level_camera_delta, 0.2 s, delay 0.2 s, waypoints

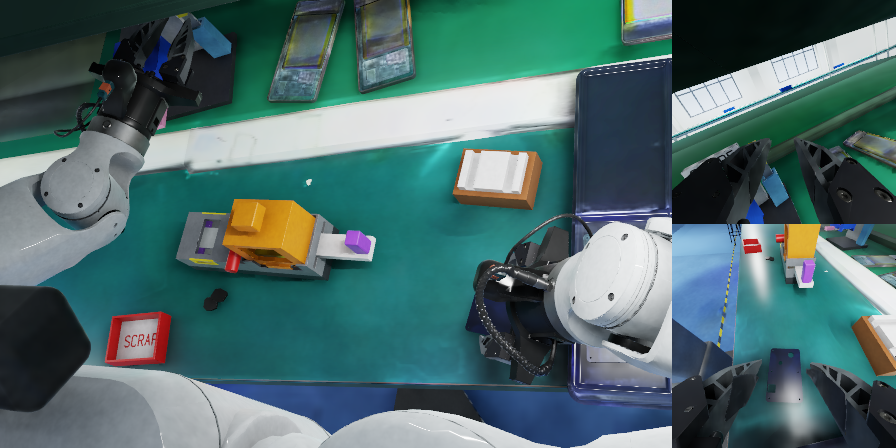R -201 783 252, -66 71 25, 35 0 94, 59. L -558 650 649, 35 8 94, 87 35 -35, 28. Camera 817, -41 82 41, 89 45 0

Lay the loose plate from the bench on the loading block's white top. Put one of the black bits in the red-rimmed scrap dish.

R500500500500500500501 L492531442483519515501
